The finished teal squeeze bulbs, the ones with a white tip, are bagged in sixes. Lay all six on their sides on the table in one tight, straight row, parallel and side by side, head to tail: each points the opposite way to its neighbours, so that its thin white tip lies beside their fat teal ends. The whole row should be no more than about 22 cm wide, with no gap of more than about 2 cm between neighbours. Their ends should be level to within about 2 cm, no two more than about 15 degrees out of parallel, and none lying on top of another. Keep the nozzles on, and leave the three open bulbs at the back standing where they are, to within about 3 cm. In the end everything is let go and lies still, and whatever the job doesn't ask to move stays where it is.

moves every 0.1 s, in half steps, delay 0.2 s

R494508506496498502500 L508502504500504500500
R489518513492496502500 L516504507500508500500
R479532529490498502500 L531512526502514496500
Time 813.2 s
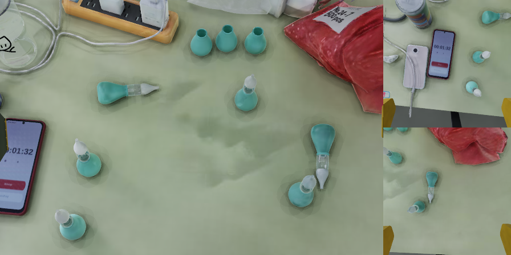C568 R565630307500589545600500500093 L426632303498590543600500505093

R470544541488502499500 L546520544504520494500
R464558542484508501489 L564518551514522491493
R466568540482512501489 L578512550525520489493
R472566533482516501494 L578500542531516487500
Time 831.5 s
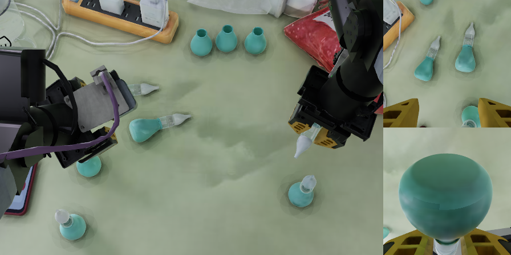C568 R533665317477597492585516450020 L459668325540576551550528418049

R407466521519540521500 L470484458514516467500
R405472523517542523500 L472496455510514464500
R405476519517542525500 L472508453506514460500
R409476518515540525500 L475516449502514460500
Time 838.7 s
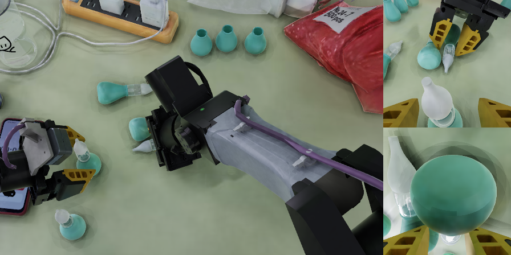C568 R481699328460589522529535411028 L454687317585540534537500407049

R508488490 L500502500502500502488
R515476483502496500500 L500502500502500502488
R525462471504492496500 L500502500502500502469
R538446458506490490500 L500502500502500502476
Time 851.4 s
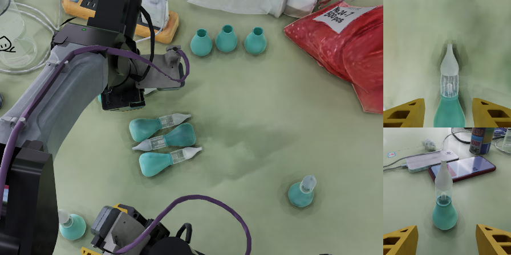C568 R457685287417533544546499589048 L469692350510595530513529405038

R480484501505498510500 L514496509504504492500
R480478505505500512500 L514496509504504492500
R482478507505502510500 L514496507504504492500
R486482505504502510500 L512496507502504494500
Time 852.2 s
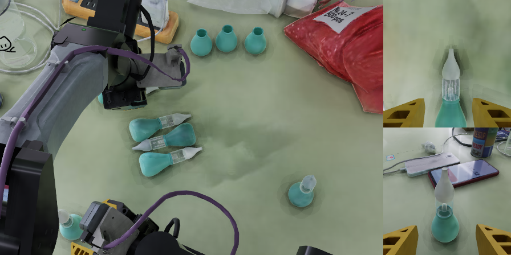C568 R454685289416532544546499589048 L470692351512594531513529405038

R496488500504502508500 L504496504
R496488500504502508500 L504496504
R496488500504500508500 L504496504
R496486500504502508500 L504498504
R496486500504502508500
R496486500504502508500
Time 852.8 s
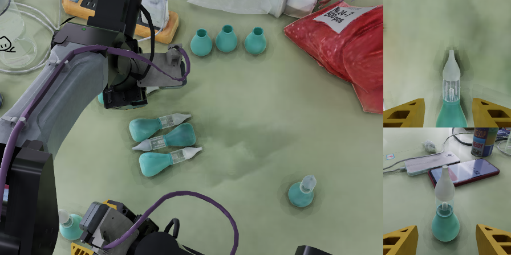C568 R454685289416532544546499589048 L470692351513594531512530405038

R496486500504502508500
R496486500504502508500
R496486500504502508500
R496486500504502508500
R498486502502502506500
R500490502
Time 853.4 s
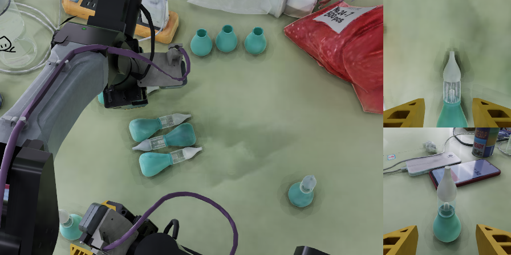C568 R453685288416531544546499589048 L470692351513594531512530405038

R502492504
R502492504
R494496508
R487498511
R475500519
R469502522502502504500
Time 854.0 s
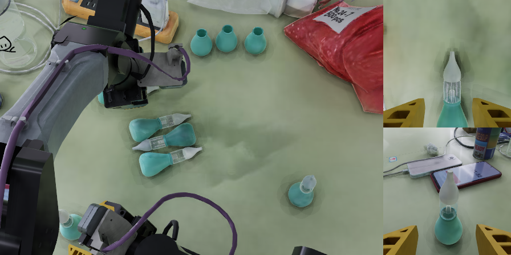C568 R452685288415531543545499589048 L471692351513594531512530405038

R469502524
R473504523
R481500519
R487498515
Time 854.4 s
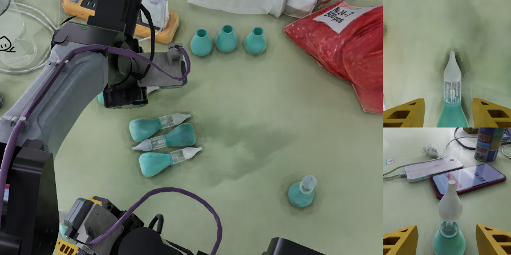C568 R447686291415530544545499589048 L471692351513594531512530405038

R493496512502502504500
R498494510
R500494508
R500490508
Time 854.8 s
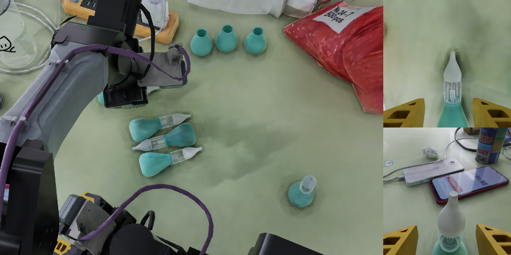C568 R445687292415530544545499589048 L471692351513594531512530405038

R500490508502504504491
R502492510502504504491
R502492510502504504495
R502492508
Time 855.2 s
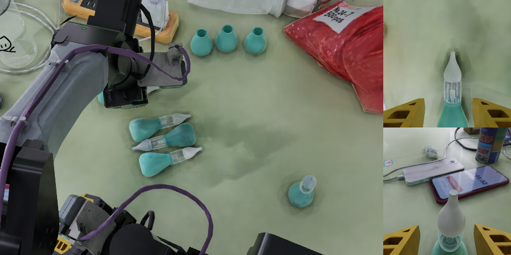C568 R445686292415530544545499589040 L471692351513594531512530405038

R502492508
R502492510
R502492510500504504476
R502492508500504504476
R502492508500504504487
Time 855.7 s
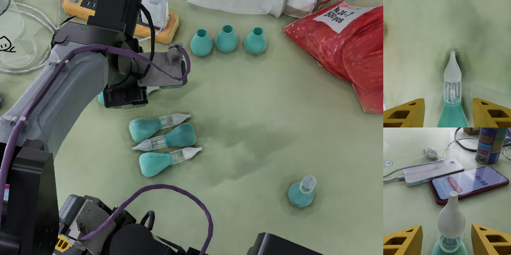C568 R445686292415529544545499589029 L471692351513594531512530405038

R502492508
R502492508
R502492510
R502492508502502504506
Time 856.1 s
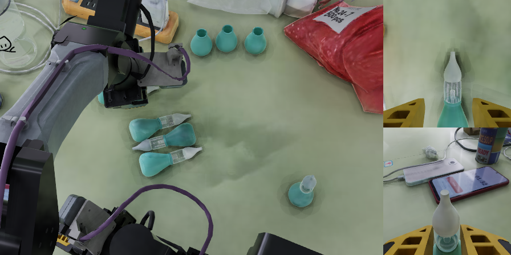C568 R445686292415529544545499589020 L471692351513594531512530405038

R502494508
R512498499500500496500
R522504491497498488500
R526486497499498482500
R528466503501498474500
R534454500506492464500
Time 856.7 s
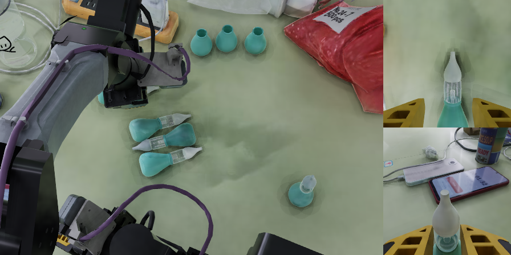C568 R445686292415531543545499589020 L471692351513594531512530405038

R538454496506488456500
R550470498507486448500
R562492497505484442500
R574516502503486436500
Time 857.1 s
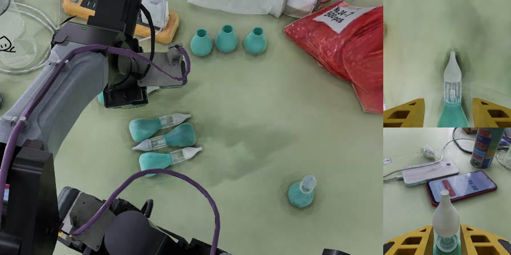C568 R448675293419539544543489590020 L471692351513594531512530405038

R578528504503486434500
R578528504503486436500
R578522504505488436500
R578516502505486438500
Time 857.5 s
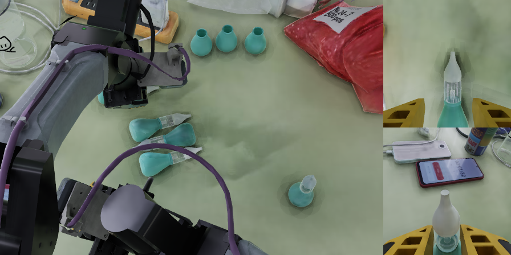C568 R456676296430558542535476591020 L471692351513594531512530405038

R576510502505486440500
R580514504505486438500
R584520504503488436500
R584526504503488434500
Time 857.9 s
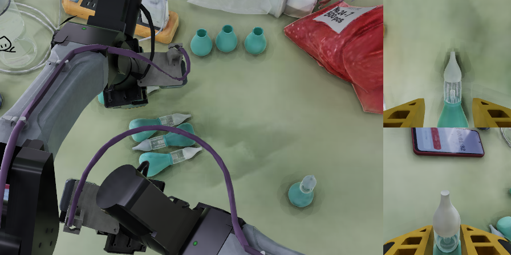C568 R463678298444573540521466592020 L471692351513594531512530405038

R586534504501488432500
R590538504501488430500
R594538505500488428500
R596532503500488428500
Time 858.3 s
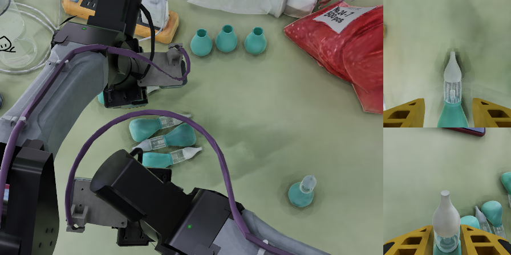C568 R470679300461582541507459591020 L471692351513594531512530405038

R596524505501488430500
R596526507501488432500
R598528509501490430500
R589540516499490432500
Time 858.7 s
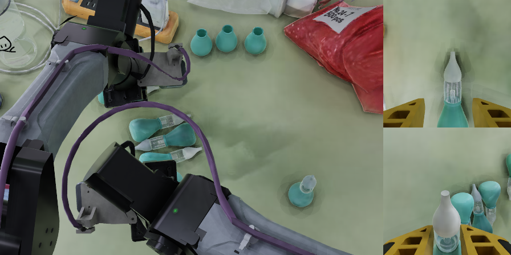C568 R477681302480588542491455589020 L471692351513594531512530405038

R579546520499492436500
R567538513498494450500
R552534507494496460500
R540526504493498470500
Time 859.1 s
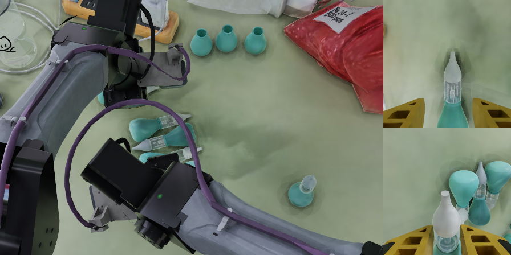C568 R483687307499590544478457587020 L471692351513594531512530405038

R532528504491500472500
R534528500489502473500
R534522498491502476500
R532516496491502480500
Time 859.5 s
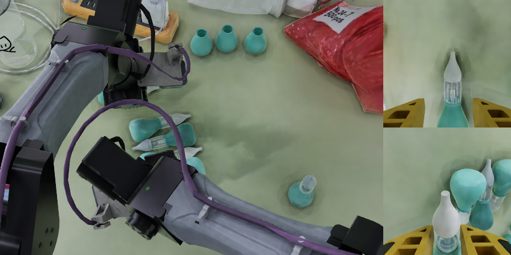C568 R483691309504590544475458587020 L471692351513594531512530405038

R530512495493502482500
R526510495493502484500
R524512497493500486500
R526510495493500486500
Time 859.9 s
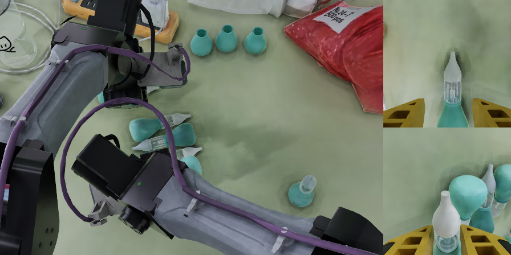C568 R482692310505590544474459587020 L471692351513594531512530405038

R528510491493500486500
R530508491493500486500
R530508491493500486500
R530508491493500486500
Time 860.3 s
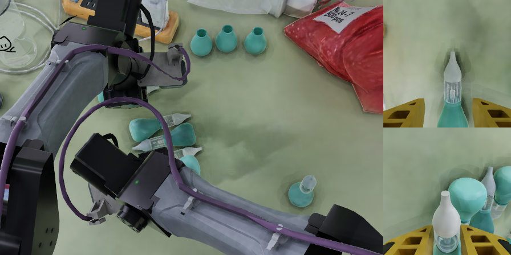C568 R482693310505590544474459587020 L471692351513594531512530405038

R530508491493500486500
R531508489493500486500
R529506489493500486500
R525506489493500488500
R523506489495500488500
R520506491495500490500
R520504491495500490500
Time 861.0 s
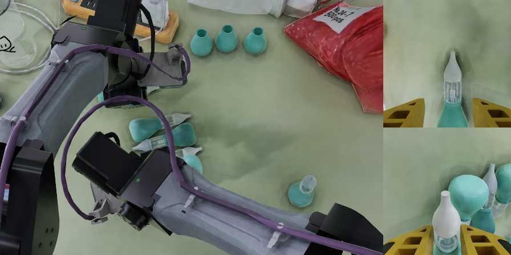C568 R482693311506590543474460588020 L471692351513594531512530405038

R520506491495500490500
R520506491495500490500
R520504491495500490500
R518504491495500490500
R518504491495500490500
R518506491495500490500
R521506489495500490500
R521506489495500490500
R521506489495500490500
R521506489495500490500
R521504489495500490500
R518504491496500490500
R514504495496500492500
R510502496
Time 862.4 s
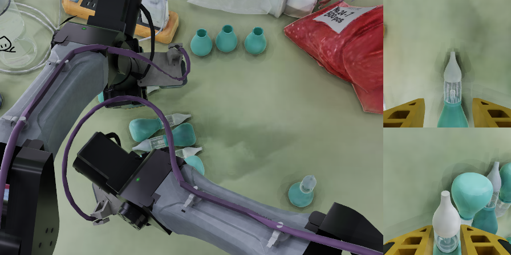C568 R484693310508590542473462588020 L471692351513594531512530405038

R508502496
R508500498
R506500498
R506500498
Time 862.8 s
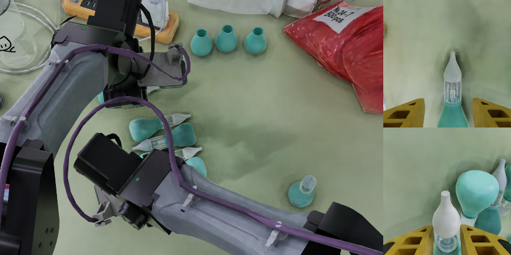C568 R484694310509591541473462589020 L471692351513594531512530405038

R508508502498502496500
R510516504496502494500
R512522509496504492500 L498512500
R511522513496506492500 L498524500496500502500
R511516511498504494500 L496536500492500502500
R512510509498504496500 L496548498490500502500
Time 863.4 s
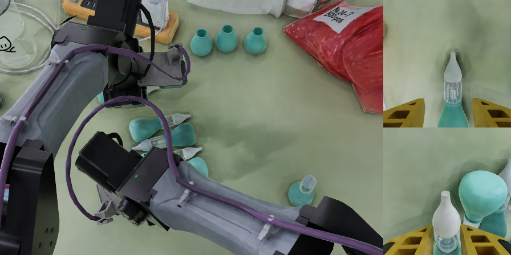C568 R485697311512591540473465590020 L471692352513594532512530405038

R510506504 L496542500492500502500
R506508502498502496500 L496532504494500502500
R504506500 L500520506
R502502500 L500518508498500500500
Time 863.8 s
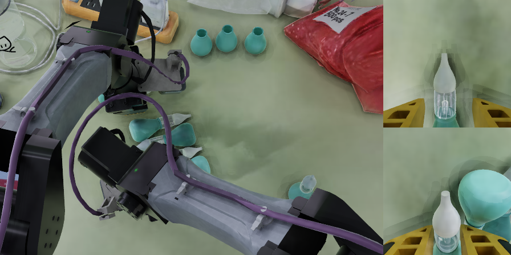C568 R486698312513591539474466590020 L470700351512596526512525404038

R504498500500500498514 L500514504
R504498500500500498509 L498516504496500500500
R508486492502500500505 L498514500
R511474487502500504500 L498512500
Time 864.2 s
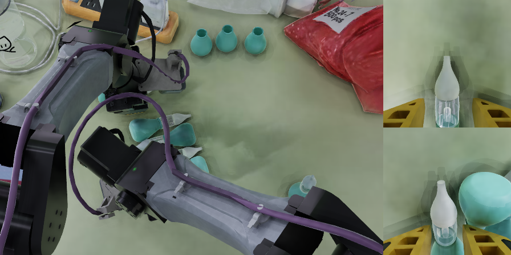C568 R486699312514591539474466590031 L470701353512596526512525404038

R505452478507500514500 L498512494496500502476
R497432470511498525500 L498512492496500502476
R509410472514504535500 L498512490496500502486
R517402477516510543500 L498510490496500502495
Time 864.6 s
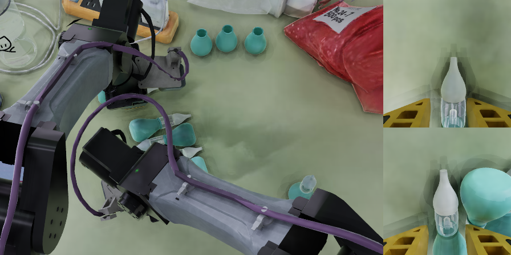C568 R488696311513591539474465590029 L470701354512596527513525404019

R515422483512512539500 L500510490496500502495
R523430483512512543512 L499498482498500502495
R531434486512514547512 L497484476498500500505
R525452485510512539507 L497484474
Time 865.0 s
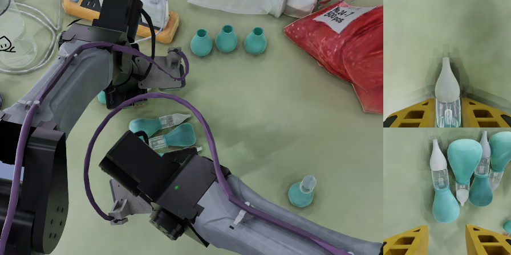C568 R491682308500589546483454587034 L470701354512596527513525404019

R523442489514512545508 L504466460
R523444489516512551508 L511446444494502500500
R539450484515514553507 L519418439498500496500
R537446488517514555500 L523394441502498490500
